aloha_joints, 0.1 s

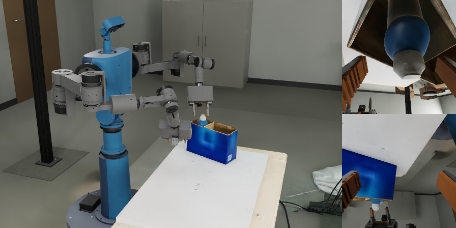R joints -2 59 -71 -55 -70 -68, 419 -153 190, -13 63 -77, -98 -20 0, 68. L joints -2 46 -87 75 -62 27, 437 181 206, 22 -49 -85, 92 40 1, 61. Camera 943 -1677 908, -32 88 -34, 94 34 0
[-0.038, 0.804, -1.516, 1.308, -1.083, 0.463, 0.90, -0.038, 1.035, -1.245, -0.956, -1.230, -1.191, 1.00]

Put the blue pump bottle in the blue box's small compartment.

[-0.148, 0.765, -1.530, 1.233, -1.170, 0.455, 0.87, -0.038, 1.035, -1.245, -0.956, -1.230, -1.191, 1.00]
